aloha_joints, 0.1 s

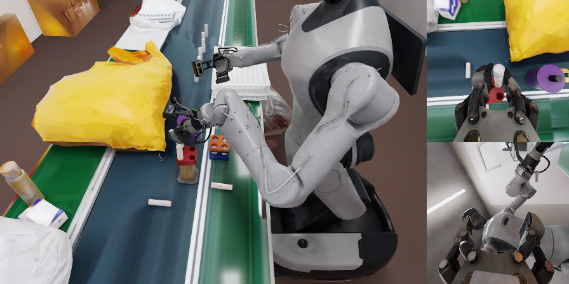R joints -88 -45 85 -95 69 6 80, 330 -191 345, 13 91 40, -25 42 -87, 106. L joints 42 -64 -28 -108 57 55 -58, 497 53 218, 76 -12 -64, -14 -99 2, 20. Camera 357 755 919, 0 -69 -73, -100 1 0
[0.733, -1.117, -0.497, -1.888, 0.992, 0.966, -1.007, 0.17, -1.533, -0.779, 1.488, -1.652, 1.207, 0.106, 1.390, 0.87]

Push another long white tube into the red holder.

[0.813, -1.148, -0.587, -1.891, 1.091, 0.893, -1.063, 0.00, -1.533, -0.779, 1.488, -1.652, 1.207, 0.106, 1.390, 0.88]
